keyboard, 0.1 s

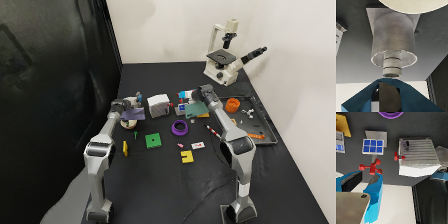R 95 665 717, -17 71 68, -98 -2 -22, 32. L -228 755 747, 5 69 72, -100 -1 7, 29. Camera 858, -1 75 66, 100 1 0

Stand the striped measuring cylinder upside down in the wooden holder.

L> r6 s1 x15
